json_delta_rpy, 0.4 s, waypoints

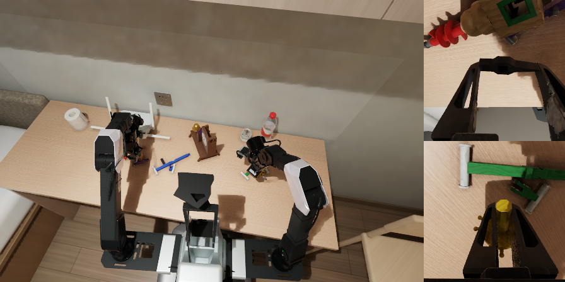R 335 -218 87, 28 0 -96, 75 -63 22, 11. L 366 371 65, -17 19 -97, -40 -91 -11, 50. Camera -130 -29 989, 56 2 -83, 5 -100 2

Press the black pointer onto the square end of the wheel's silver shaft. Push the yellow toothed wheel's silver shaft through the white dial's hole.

{"right": {"position": {"x": 4.0, "y": 3.0, "z": 0.7}, "rotation": {"roll": 1.6, "pitch": -0.4, "yaw": -2.4}, "grip": 0.00}, "left": {"position": {"x": 1.6, "y": -2.8, "z": 2.2}, "rotation": {"roll": -1.5, "pitch": -1.9, "yaw": 1.9}, "grip": 0.08}}
